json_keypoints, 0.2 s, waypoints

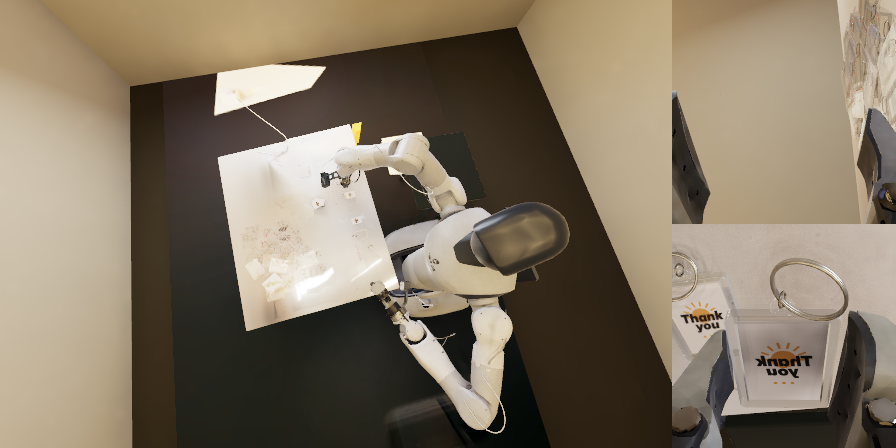R 366 -478 55, 0 0 -100, -9 -100 0, 43. L 344 45 162, 47 -88 0, 0 0 -100, 69. Camera 505 16 1307, -4 -22 -97, -98 18 0
{"right": {"points": [366.2, -477.7, 175.3, 368.5, -446.1, 55.3, 362.8, -508.9, 55.3]}, "left": {"points": [287.7, 151.1, 162.3, 343.6, 45.0, 117.7, 344.0, 45.1, 206.5]}}

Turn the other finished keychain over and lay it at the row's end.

{"right": {"points": [362.5, -499.4, 176.2, 362.9, -476.3, 56.2, 362.8, -522.6, 56.2]}, "left": {"points": [287.7, 170.2, 169.3, 344.7, 64.6, 124.4, 344.8, 64.6, 214.0]}}
